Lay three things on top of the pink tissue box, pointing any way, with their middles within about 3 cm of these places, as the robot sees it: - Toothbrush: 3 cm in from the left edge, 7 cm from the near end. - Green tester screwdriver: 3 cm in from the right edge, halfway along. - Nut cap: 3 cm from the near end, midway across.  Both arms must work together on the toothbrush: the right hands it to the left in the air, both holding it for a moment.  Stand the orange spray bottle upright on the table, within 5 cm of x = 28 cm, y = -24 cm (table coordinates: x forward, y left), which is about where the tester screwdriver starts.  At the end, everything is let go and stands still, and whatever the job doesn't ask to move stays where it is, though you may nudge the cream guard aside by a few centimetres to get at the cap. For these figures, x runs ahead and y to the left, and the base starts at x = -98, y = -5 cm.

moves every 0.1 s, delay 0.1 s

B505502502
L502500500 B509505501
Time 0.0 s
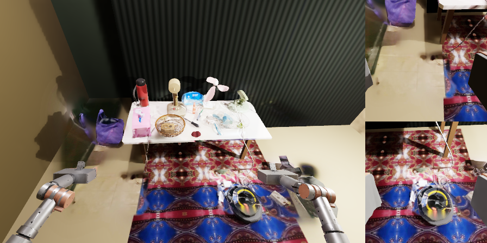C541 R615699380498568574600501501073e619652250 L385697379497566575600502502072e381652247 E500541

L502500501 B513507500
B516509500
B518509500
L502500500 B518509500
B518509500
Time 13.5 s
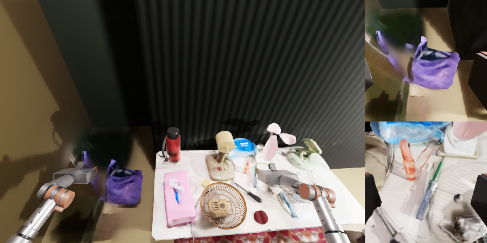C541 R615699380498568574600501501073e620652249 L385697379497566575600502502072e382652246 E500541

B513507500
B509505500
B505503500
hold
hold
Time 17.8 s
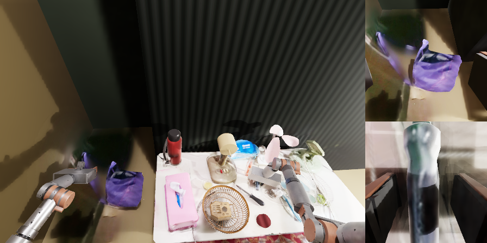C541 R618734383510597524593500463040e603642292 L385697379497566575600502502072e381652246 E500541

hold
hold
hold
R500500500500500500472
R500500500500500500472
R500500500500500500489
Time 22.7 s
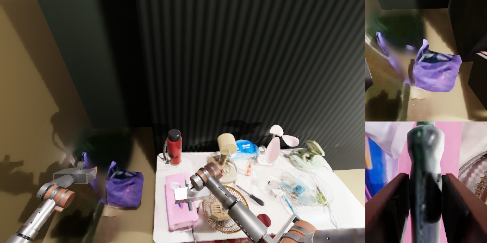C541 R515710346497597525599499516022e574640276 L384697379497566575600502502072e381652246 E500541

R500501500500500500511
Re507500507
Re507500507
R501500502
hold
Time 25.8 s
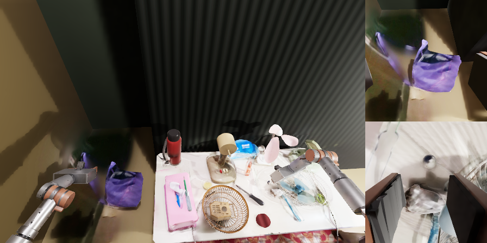C541 R637719379493598519594499535033e647633288 L385697379497566575600502502072e381652246 E500541

R499512509
R498503503
hold
hold
hold
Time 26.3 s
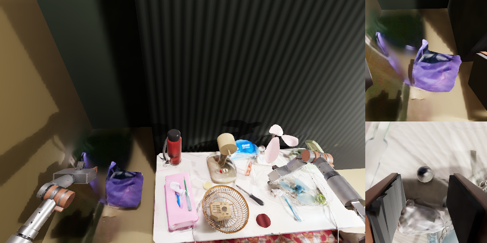C541 R636722382493598519594500535033e642633293 L385697379497566575600502502072e381652247 E500541

hold
R499509504
R497519507
R495522506
R496522505
R498516502
R498509501
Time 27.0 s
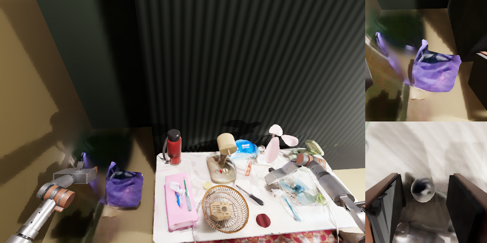C541 R635733384493598519594500535033e637632298 L385697379497566575600502502072e381652247 E500541

R499504500500500500479
R500501500500500500479
R500500500500500500492
R500500500500500500493
R500491500500500500493
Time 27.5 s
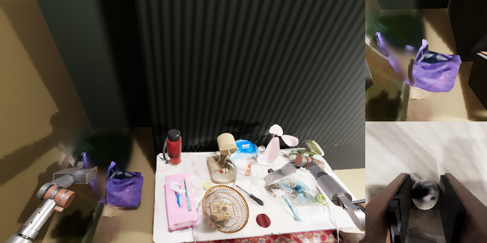C541 R635734384493598519593500536021e637632297 L385697379497566575600502502072e381652246 E500541

R500482500
R497472493
R494465485
R495473485
R496482488
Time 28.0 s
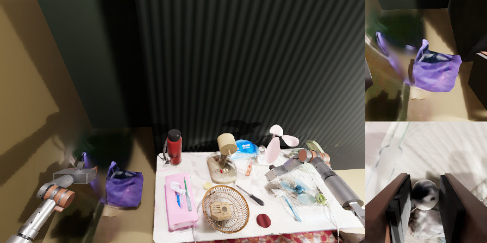C541 R632719380492598520593500536021e643634291 L385697379497566575600502502072e381652246 E500541

R498491493
R500498498
hold
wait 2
R495493493500497500490
R490486486500494500490
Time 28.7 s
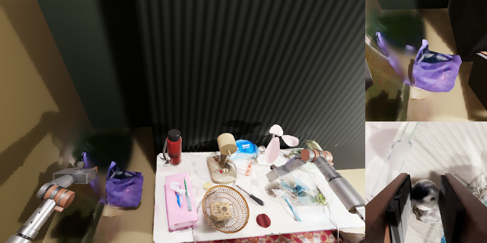C541 R630716378492598520593500538021e647634287 L385697379497566575600502502072e381652247 E500541

R481478475500488500490
R472471467500484500490
R463473466500482500490
R456476467500481500490
R449484472500481500490
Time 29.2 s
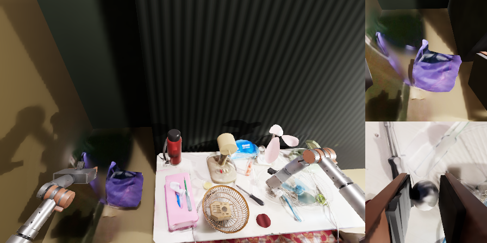C541 R614702362486598517579500562021e651634281 L385697379497566575600502502072e381652246 E500541

R446490477500481500490
R441493480500481500490
R440494482500482500490
R439494482500482501490
R439495482500482501490
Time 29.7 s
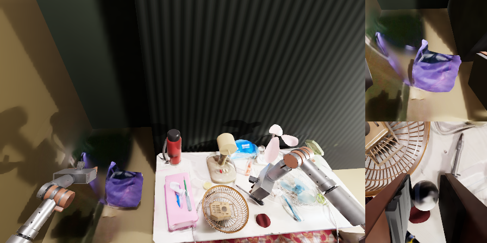C541 R588699352483598511556500583021e645637282 L385697379497566575600502502072e381652247 E500541

R439495482501482500490
R439494482501482500490
R439494482500482501490
R438494483500482501490
R438495483500482500490
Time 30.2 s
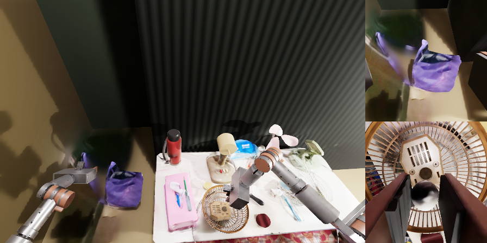C541 R552696341479598504522500598021e625640289 L385697379497566575600502502072e381652246 E500541

R439495482500482500490
R438497484500483501490e451500508
R437500486500484501490e448497507
R438505490500491500490
R441508494
